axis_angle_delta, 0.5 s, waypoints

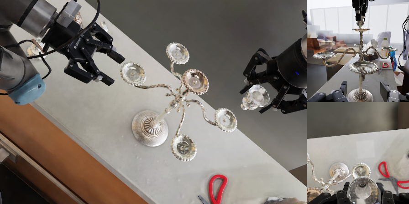R 399 -370 316, 0 0 -100, -53 -85 0, 50. L 447 -97 174, -17 -96 -25, -99 17 0, 63. Camera 0 -1 847, 50 -25 -83, 15 -92 36

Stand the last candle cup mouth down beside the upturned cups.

right position: 0.1 0.0 1.4; rotation: -0.11 -0.57 0.81 0.2; gripper: 1.0
left position: 0.2 0.9 0.4; rotation: -0.60 -0.80 0.02 0.2; gripper: 6.2
